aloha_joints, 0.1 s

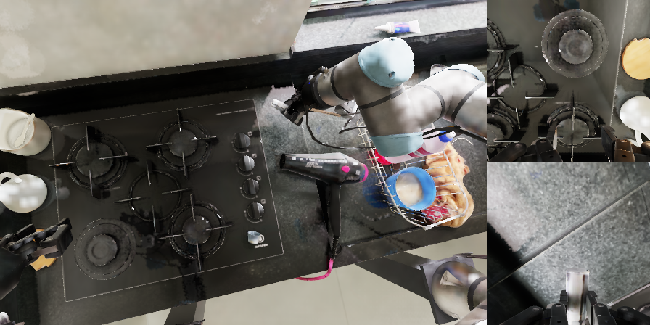R joints 109 -60 98 -143 -80 -35, 589 -10 55, 17 25 -95, -82 57 0, 24. L joints 88 -114 134 -129 -90 -1, 384 525 205, 34 0 -94, 0 100 0, 54. Camera 377 215 671, 13 -12 -98, -19 -98 10
[1.545, -1.992, 2.332, -2.257, -1.565, -0.022, 0.62, 1.901, -1.039, 1.711, -2.490, -1.397, -0.606, 0.28]

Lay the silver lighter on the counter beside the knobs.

[1.545, -1.991, 2.332, -2.258, -1.565, -0.022, 0.61, 1.930, -0.983, 1.743, -2.583, -1.405, -0.579, 0.00]
